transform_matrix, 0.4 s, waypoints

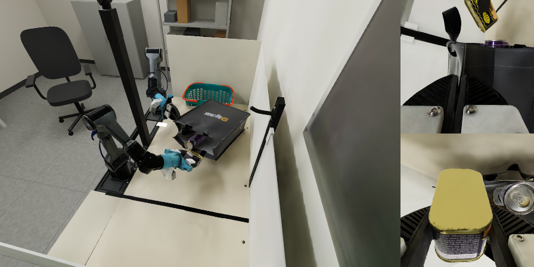R 354 -216 149, 51 67 -54, -83 55 -10, 53. L 221 7 194, 79 -58 -17, -30 -14 -94, 1. Camera 500 -743 839, -14 70 -70, 98 20 0
right matrix: -0.234 -0.826 0.512 0.354 -0.495 0.555 0.668 -0.216 -0.836 -0.097 -0.539 0.149; gripper: 0.053
left matrix: -0.526 -0.302 0.795 0.221 -0.802 -0.135 -0.582 0.007 0.284 -0.944 -0.171 0.194; gripper: 0.001

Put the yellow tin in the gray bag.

right matrix: -0.207 -0.823 0.529 0.352 -0.474 0.557 0.682 -0.213 -0.856 -0.109 -0.506 0.161; gripper: 0.011
left matrix: -0.526 -0.301 0.795 0.221 -0.801 -0.137 -0.582 0.007 0.284 -0.944 -0.169 0.195; gripper: 0.000
